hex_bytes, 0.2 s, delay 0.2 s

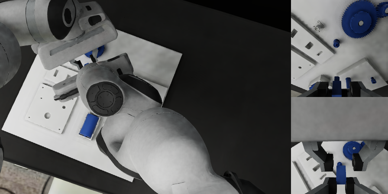R -143 1012 292, -23 87 44, 90 2 44, 11. L -153 1007 319, 24 85 -48, 89 0 45, 27. Camera 1109, 0 98 22, 100 0 0

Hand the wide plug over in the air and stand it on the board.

7518AA7C579B7E989BFE78998137457F484D822A56
